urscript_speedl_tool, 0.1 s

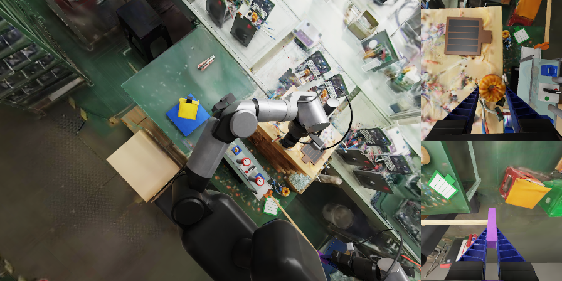R 717 818 -521, -22 96 -18, 64 0 -77, 18. L 493 730 70, 34 89 -31, -68 0 -73, 57. Camera 1058, 15 98 10, 99 -16 0

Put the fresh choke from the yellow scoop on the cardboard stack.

speedl(in_tool([0.000, 0.000, 0.000, 0.00, 0.00, 0.00]), a=5) # right
rq_move(255) # right
speedl(in_tool([-0.007, -0.010, 0.015, 0.00, 0.00, 0.00]), a=5) # left
rq_move(155) # left
